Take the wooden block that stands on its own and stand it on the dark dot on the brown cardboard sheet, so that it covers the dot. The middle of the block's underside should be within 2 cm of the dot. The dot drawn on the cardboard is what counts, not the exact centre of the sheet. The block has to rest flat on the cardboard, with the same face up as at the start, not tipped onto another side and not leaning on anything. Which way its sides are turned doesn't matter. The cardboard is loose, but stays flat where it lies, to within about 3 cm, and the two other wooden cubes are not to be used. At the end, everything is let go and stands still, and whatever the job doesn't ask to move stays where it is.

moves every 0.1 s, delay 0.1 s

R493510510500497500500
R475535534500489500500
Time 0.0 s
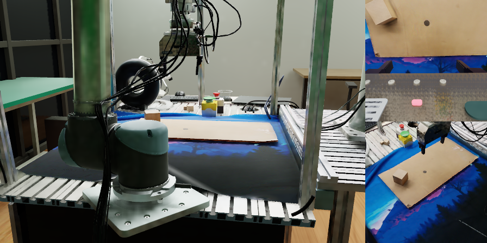C515 R498539567500600498401500516111

R447569563500479501500
R419600582500471501500
R428587569500475501500
R418594565501474501500
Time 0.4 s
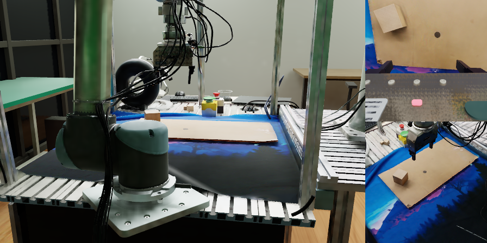C515 R488552580500600498400500502111

R439568543501481500500
R446559534501484500500
R464540521500489500500
R477525513500493500500
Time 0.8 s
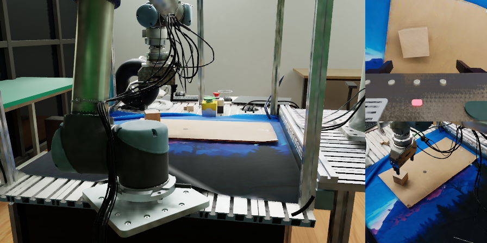C515 R472570592500600499401500485111

R487514506500496500500
R493507503
R497503501
R498502501
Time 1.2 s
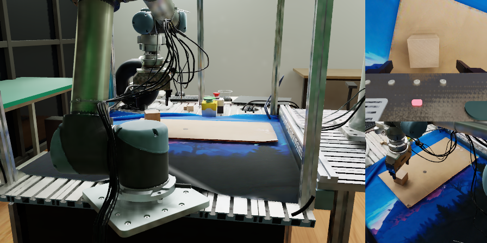C515 R468575595500600499402500480111

hold
hold
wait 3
R501505500500500500494
R500511501500500500494
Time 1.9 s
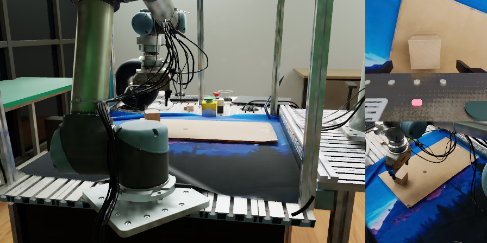C515 R467575595500600499402500480110

R500517501500500500492
R500522502500500500495
R500524502
R500519502
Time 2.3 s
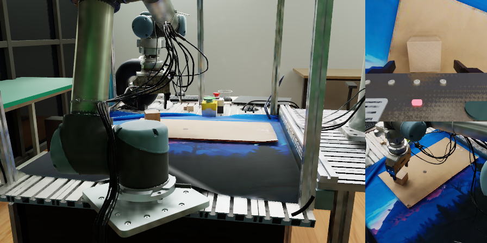C515 R467579595500600499402500480101

R500519502
R500520502
R500522502
R499523502
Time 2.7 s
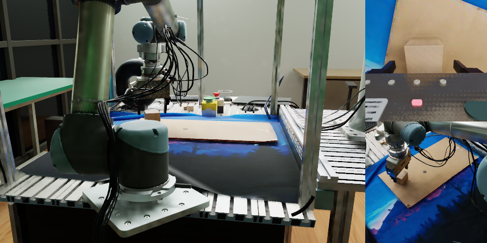C515 R467583596500600499402500480101

R499522502
R499519501
R500514501500500500494
R500509500500500500494
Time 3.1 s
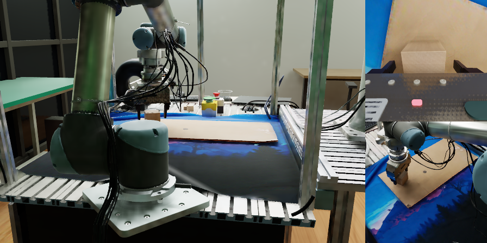C515 R467589596500600499402500480100

R500505500500501500487
R500503500500501500487
R500501500500501500487
R500501500500500500487
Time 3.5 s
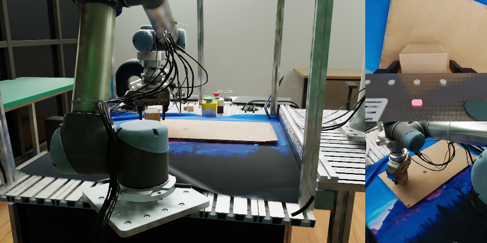C515 R467590596500600499402500480083

R500500500500500500487
R500500500500500500487
R500500500500500500487
R500500500500500500487
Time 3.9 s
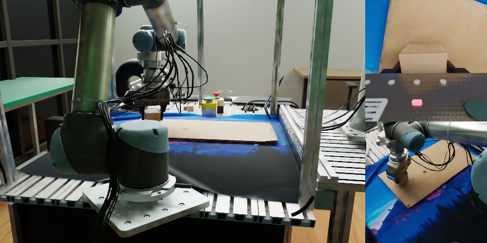C515 R467590596500600499402500480067

R500500500500500500487
R500500500500500500487
R500500500500500500487
R500500500500500500494
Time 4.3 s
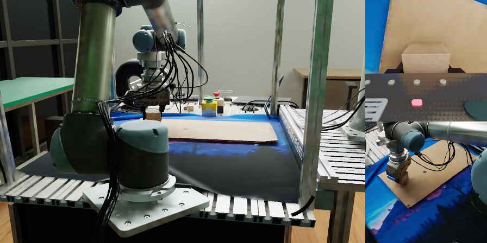C515 R467590596500600499402500480059

R500500500500500500494
R500494500500500500494
R500488500500500500504
R500482500
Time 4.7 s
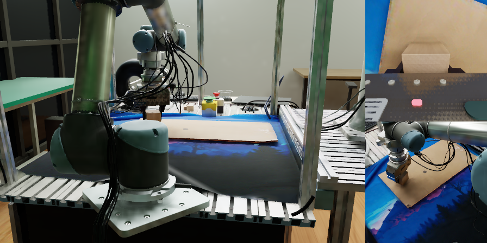C515 R467590596500600499402500480059

R500476501
R500473501
R500472501
R500474501
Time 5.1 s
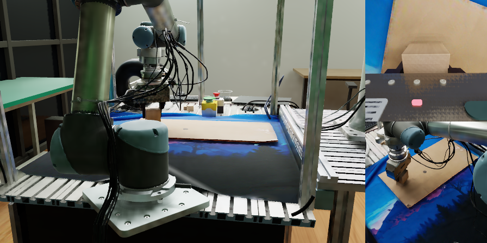C515 R467586596500600499402500480059

R500480501
R501485501
R501490501
R501493501
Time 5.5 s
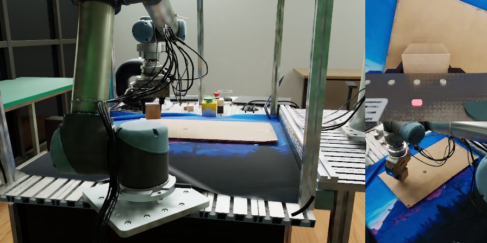C515 R467582596500600499402500480059

R501495501
R501496501
R501497501
R501498501
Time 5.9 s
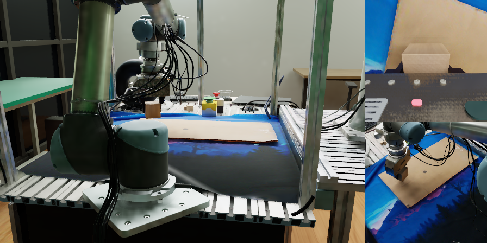C515 R467581596500600499402500480059

hold
hold
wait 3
R522502494
R571506477
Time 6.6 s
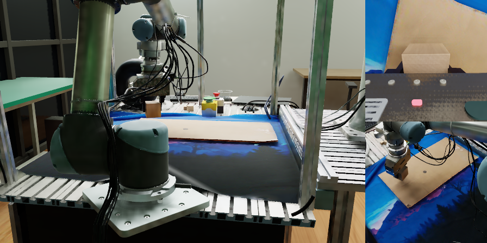C515 R468580596500600499402500480059

R616510456
R605510458
R600510455
R566508467
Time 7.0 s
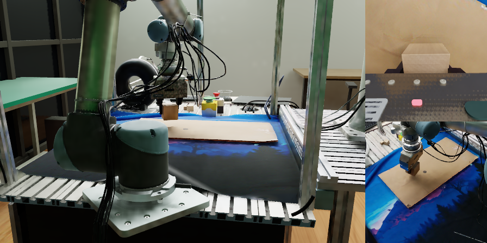C515 R488582589500600499402500480059

R541506478
R522504487
R510502493
R504502496
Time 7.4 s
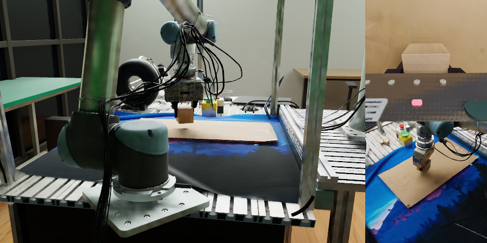C515 R501583583500600499402500480059

R501501498
hold
hold
R498500501
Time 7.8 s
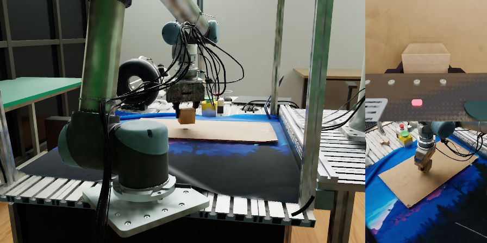C515 R502583582500600499402500480059

R498500501
R498500501
R498500501
hold
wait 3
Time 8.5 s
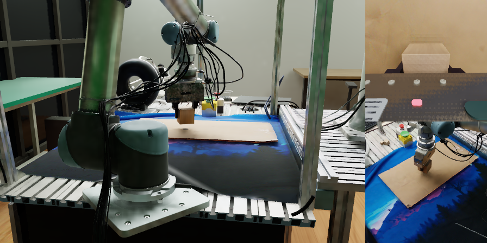C515 R501583583500600499402500480059

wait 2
R501506500
R501512499
R501517499
R501522498
R500521498
R500518498
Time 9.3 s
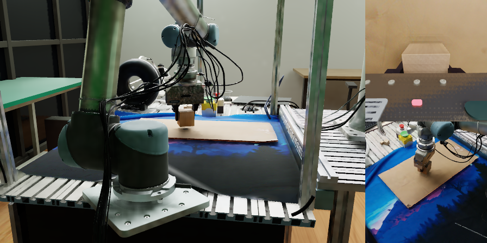C515 R501587583500600499402500480059

R500513498500500500526
R500509498499500500526
R500506498499500500520
R500504499
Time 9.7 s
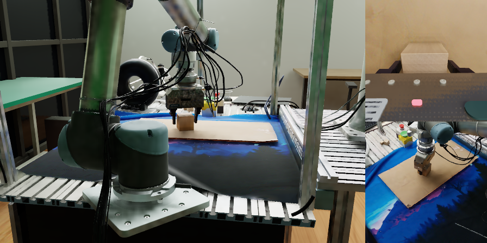C515 R501590583500600499402500480082

R501502499
hold
hold
R500494500500500500526
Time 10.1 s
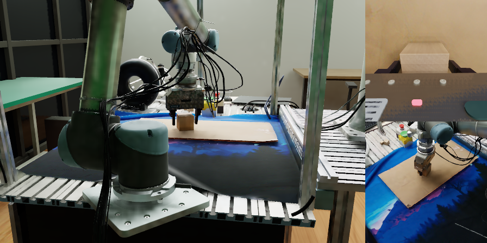C515 R502591582500600499402499480084

R500488500500500500526
R500482500501500500517
R500477500
R500474500
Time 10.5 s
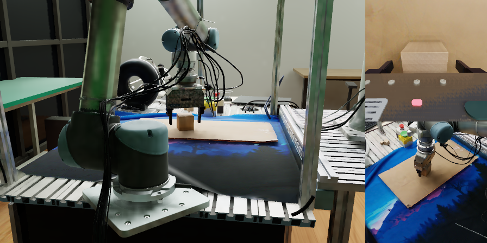C515 R502588582500600498402499480109

R500475500
R500474500
R500474501
R501474501
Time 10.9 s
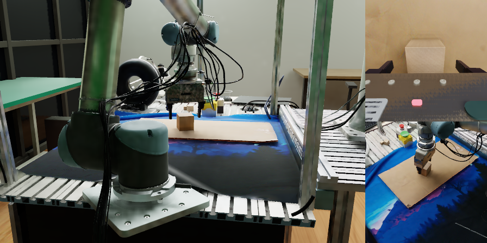C515 R501583582500600499402500480109

R501473501
R501473500
R500474500
R500480500
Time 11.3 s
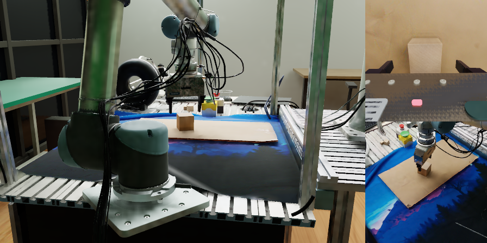C515 R502577582500600499402500480109

R500486500
R500491500
R500495500
R500497501
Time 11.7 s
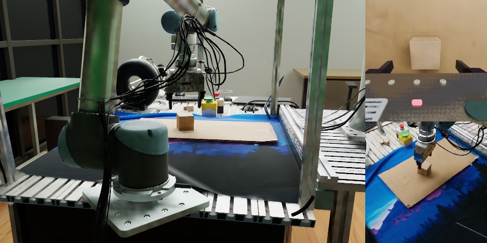C515 R501574582500600499402500480109

hold
hold
hold
hold
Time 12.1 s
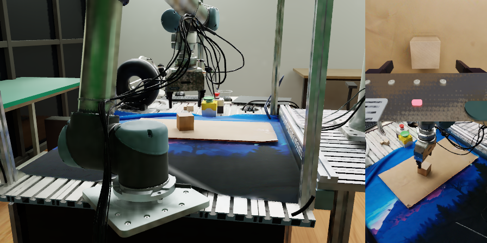C515 R501573582500600499402500480109

hold
hold
hold
hold
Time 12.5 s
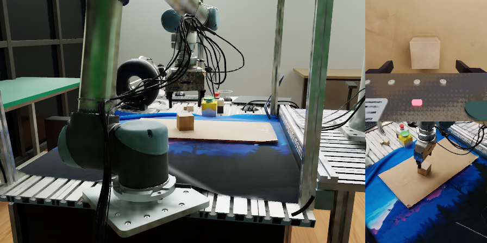C515 R502573582500600500402500480109

hold
hold
hold
hold
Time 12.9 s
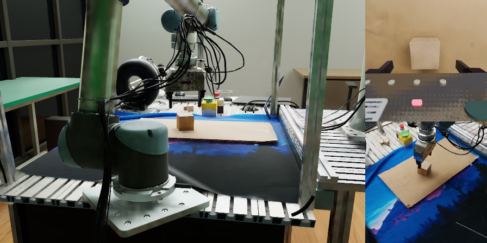C515 R502573583500600500402500480109

hold
hold
hold
hold
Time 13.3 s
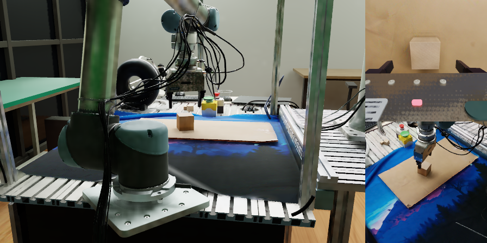C515 R502573582500600499402500480109

done
